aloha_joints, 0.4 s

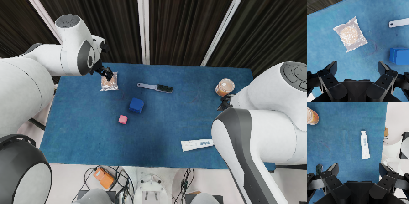R joints 1 -41 1 -153 1 113 44, 335 -240 322, 1 0 -100, -100 -3 -1, 85. L joints 1 11 1 -121 0 133 -24, 572 266 192, 2 -1 -100, -32 -95 0, 85. Camera 181 7 883, 36 0 -93, 4 -100 2
[0.015, 0.194, 0.010, -2.120, -0.007, 2.329, -0.427, 1.00, 0.013, -0.707, 0.014, -2.663, 0.011, 1.965, 0.776, 1.00]

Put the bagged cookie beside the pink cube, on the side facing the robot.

[0.014, 0.514, 0.026, -1.904, -0.022, 2.419, -0.798, 1.00, 0.013, -0.707, 0.014, -2.663, 0.011, 1.965, 0.776, 1.00]
